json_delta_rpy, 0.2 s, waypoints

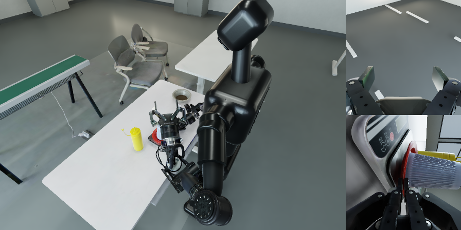R 325 -6 59, 44 82 -36, 17 31 93, 5. L 237 180 495, 59 -66 46, 75 66 -1, 87. Camera -117 664 1010, 39 -59 -71, -83 -55 0

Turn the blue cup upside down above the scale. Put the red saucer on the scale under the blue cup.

{"right": {"position": {"x": -0.2, "y": -0.1, "z": -1.1}, "rotation": {"roll": 0.0, "pitch": 0.0, "yaw": -0.1}, "grip": 0.18}, "left": {"rotation": {"roll": 0.0, "pitch": -0.1, "yaw": 0.0}}}
